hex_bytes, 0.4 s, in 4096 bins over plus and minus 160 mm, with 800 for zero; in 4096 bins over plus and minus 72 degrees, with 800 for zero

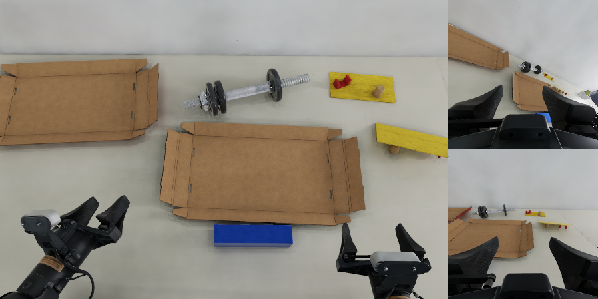R 300 731 164, 1 31 95, 100 -1 -1, 100. L -214 691 205, 36 34 87, 83 -53 -14, 79. Camera 909, 1 91 42, 100 -1 0

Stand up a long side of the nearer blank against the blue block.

800800800800800800000612982A167F96BB570614
